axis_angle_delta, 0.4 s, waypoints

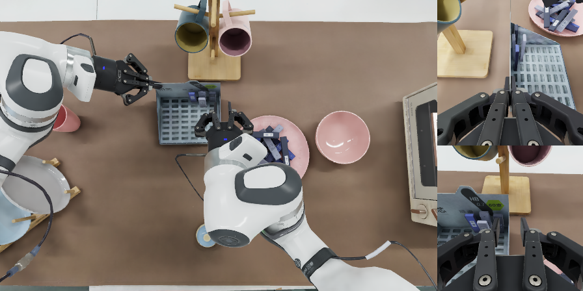R 616 -13 156, 81 3 -58, 3 -100 -1, 32. L 683 158 132, 1 -77 -63, -100 -1 0, 3. Camera 439 -1 854, 12 0 -99, -1 -100 0

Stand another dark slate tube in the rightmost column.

right position: -6.5 -7.2 -0.9; rotation: -0.06 0.99 0.11 14.5; gripper: 3.1
left position: -0.1 0.3 -0.6; rotation: 0.74 0.50 -0.45 0.8; gripper: 0.0
